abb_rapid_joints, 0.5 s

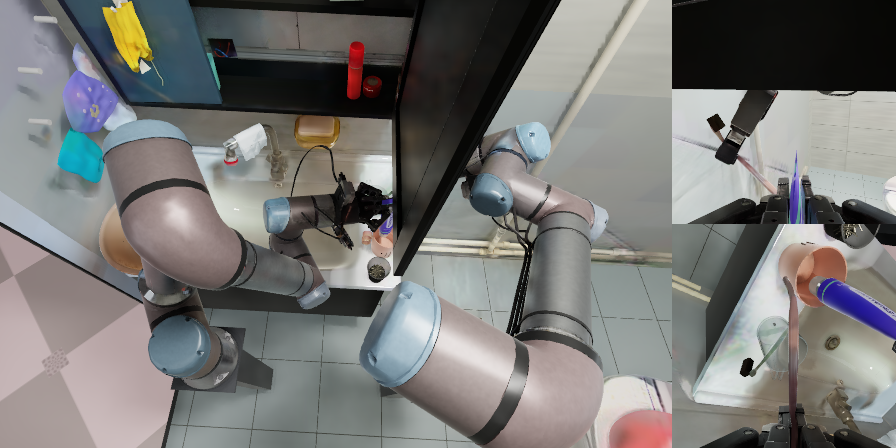R joints 62 -106 125 -110 -51 -54, 457 -212 251, 32 54 -78, -50 79 34, 6. L joints 30 -71 137 -232 -102 184, 355 -154 252, 30 -92 -24, -95 -31 -1, 12. Camera -97 -14 994, 46 0 -89, 5 -100 2
T_ROB_R: MoveAbsJ [61.8,-106.1,125.0,-109.9,-51.5,-54.0], vmax, fine, tool0;
T_ROB_R: g_MoveTo 5.8;
T_ROB_L: MoveAbsJ [29.9,-70.7,136.8,-232.3,-101.9,183.6], vmax, fine, tool0;
T_ROB_L: g_MoveTo 11.6;

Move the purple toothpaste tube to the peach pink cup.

T_ROB_R: g_MoveTo 0.1;
T_ROB_L: MoveAbsJ [30.0,-56.6,137.0,-246.6,-102.1,183.2], vmax, fine, tool0;
T_ROB_L: g_MoveTo 0.0;
